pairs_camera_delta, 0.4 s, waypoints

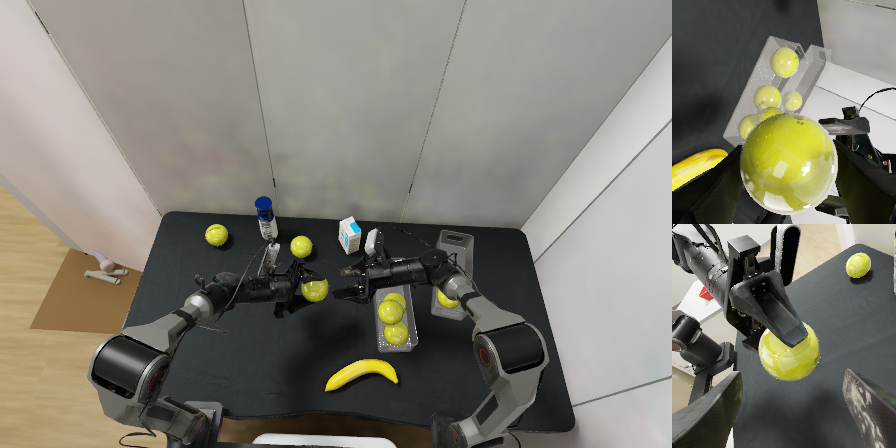R 12 138 916, -93 20 32, 20 -47 86, 74. L -53 155 938, 81 7 58, 36 -85 -39, 64. Camera 1060, 2 -55 -83

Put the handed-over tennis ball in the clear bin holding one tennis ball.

R: position x=+0 y=+0 z=+1 rotation rx=-0.1 ry=+0.0 rz=+0.1 grip=-1 | L: position x=+1 y=-2 z=-2 rotation rx=+0.2 ry=+0.6 rz=-0.1 grip=-15
